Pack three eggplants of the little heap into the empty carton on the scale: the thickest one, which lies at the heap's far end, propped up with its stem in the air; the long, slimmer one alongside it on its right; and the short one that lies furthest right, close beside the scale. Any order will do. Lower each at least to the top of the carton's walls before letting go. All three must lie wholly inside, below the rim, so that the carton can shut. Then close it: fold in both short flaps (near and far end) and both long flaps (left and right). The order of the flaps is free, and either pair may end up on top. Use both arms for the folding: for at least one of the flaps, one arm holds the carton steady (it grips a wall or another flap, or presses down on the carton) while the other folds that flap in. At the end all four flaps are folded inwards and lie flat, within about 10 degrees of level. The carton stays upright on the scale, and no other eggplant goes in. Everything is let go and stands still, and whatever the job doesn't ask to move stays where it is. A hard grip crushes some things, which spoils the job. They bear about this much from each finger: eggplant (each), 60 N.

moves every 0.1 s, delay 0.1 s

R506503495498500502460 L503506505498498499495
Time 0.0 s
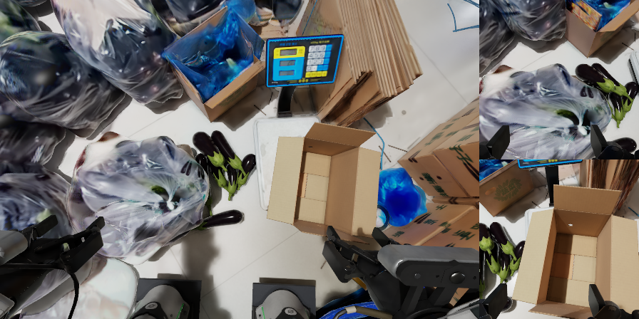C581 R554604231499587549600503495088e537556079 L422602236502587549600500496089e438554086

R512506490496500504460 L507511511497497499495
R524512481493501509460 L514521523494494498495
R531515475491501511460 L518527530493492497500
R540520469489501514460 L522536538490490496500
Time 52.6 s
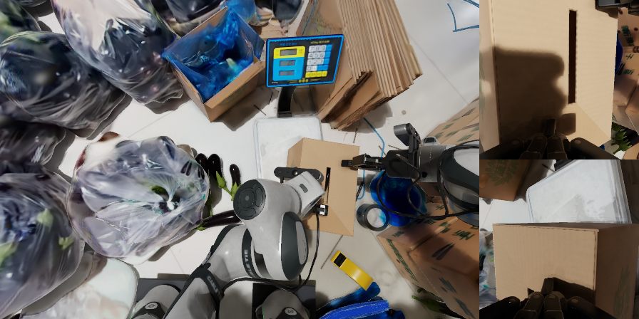C581 R581657270439578511577562487000e585545165 L557658235561579489578438487000e455534174

R500504500 L500503500
R500504500 L500503500
R500504500 L500503500
R500504500 L500503500
R500504500 L500503500
R501494500 L499494500
R501485500 L499484500
R507468498499499500540 L493467500500499500540
R511458496499499500540 L487456500500500500540
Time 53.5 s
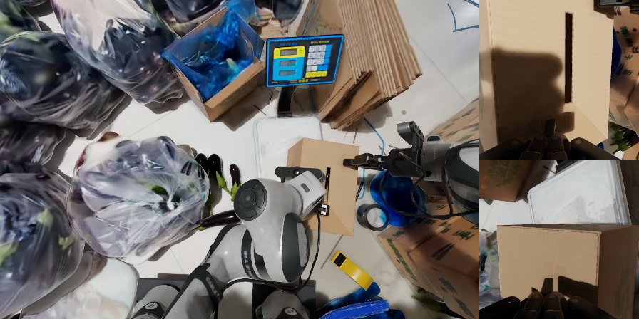C581 R582653271439578511577562487001e584544164 L557654235561579490578438487001e454533172

R517460496499500500540 L480460500500500500540
R517468496500500501540 L480467501500500500540
R512480497500500501540e504501493 L485480500500500500540
R509485497500500501540e505501494 L490485499499500500540
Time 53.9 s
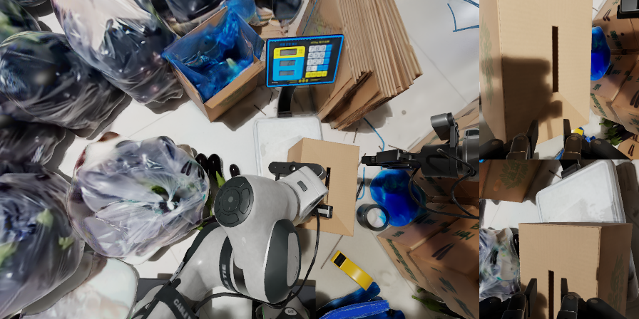C581 R589638269439578511577562487035e580541162 L551639236561579490577438487037e447529163

R503495498499500500540 L496493499499500500540
R500499499499499500540 L498497500500500500537
R499501500499499499531 L500498499500500500527
R500501500500500500522 L500498499500500500517
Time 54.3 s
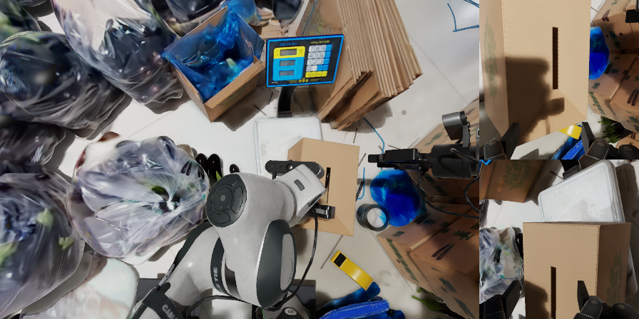C581 R590636269439578511577562487071e581541160 L549636236561579490578438487076e446528161

R501501499500500500513 L500498499500500500507
L500498499
hold
hold
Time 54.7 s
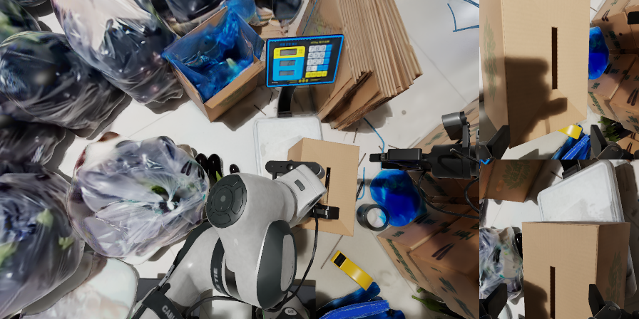C581 R590636269439578511577562487089e581541160 L549636236561579490578438487089e445528160

hold
hold
hold
hold
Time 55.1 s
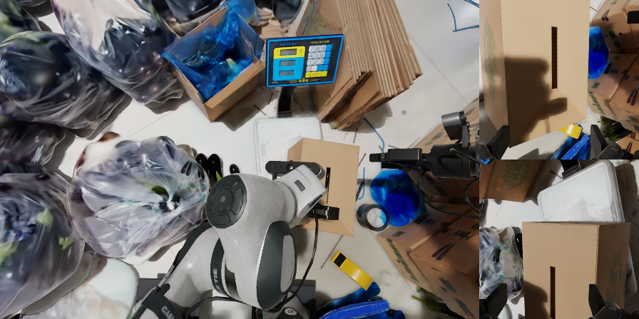C581 R590636269439578511577562487089e581541161 L549636236561579490578438487089e445528160

hold
hold
hold
hold
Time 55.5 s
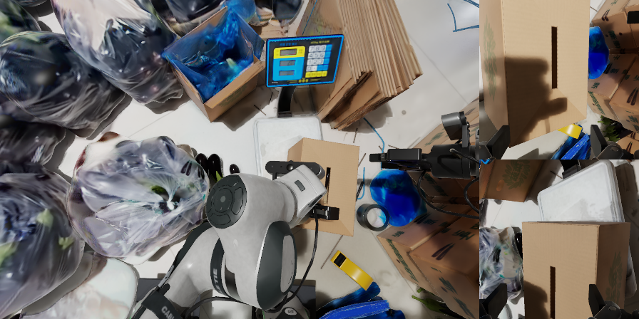C581 R590636269439578510577562487089e581541161 L549636236561579490578438487089e445528160

hold
hold
hold
hold
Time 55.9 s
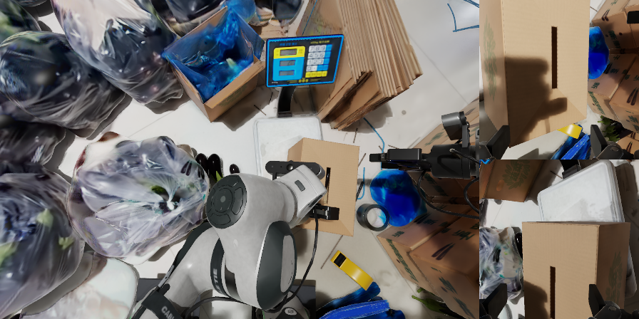C581 R590636269439578510577562487089e581541161 L549636236561579490578438487089e445528160

done
